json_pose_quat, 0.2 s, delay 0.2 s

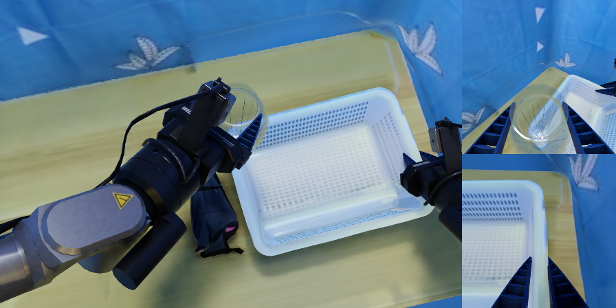R 322 -441 98, 66 -7 -74, -10 -100 0, 21. L 449 -127 327, 50 -77 -40, -84 -54 0, 67. Camera 180 -15 1037, 28 -11 -96, -36 -93 0
{"right": {"position": [0.322, -0.441, 0.098], "rotation": [0.018, 0.933, -0.046, 0.357], "gripper": 0.021}, "left": {"position": [0.449, -0.127, 0.327], "rotation": [0.261, 0.737, -0.400, 0.479], "gripper": 0.067}}

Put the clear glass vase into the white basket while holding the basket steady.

{"right": {"rotation": [0.018, 0.933, -0.046, 0.356], "gripper": 0.004}, "left": {"position": [0.434, -0.149, 0.326], "rotation": [0.270, 0.729, -0.414, 0.473], "gripper": 0.048}}
